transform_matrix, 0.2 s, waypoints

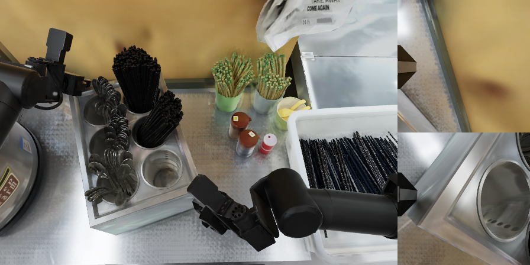R 290 59 146, 36 49 -80, 80 -60 0, 0. L 643 394 195, 54 -18 -82, -31 -95 0, 0. Camera 155 62 864, 43 -1 -90, -1 -100 0
right matrix: 0.475 0.802 0.362 0.290 0.639 -0.597 0.486 0.059 0.606 0.001 -0.796 0.146; gripper: 0.000
left matrix: 0.777 -0.315 0.545 0.643 -0.258 -0.949 -0.181 0.394 0.574 0.000 -0.819 0.195; gripper: 0.000

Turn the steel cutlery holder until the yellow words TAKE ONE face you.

right matrix: 0.474 0.802 0.364 0.297 0.638 -0.598 0.486 0.058 0.607 0.002 -0.795 0.149
left matrix: 0.781 -0.313 0.540 0.635 -0.256 -0.950 -0.181 0.397 0.570 0.004 -0.822 0.189
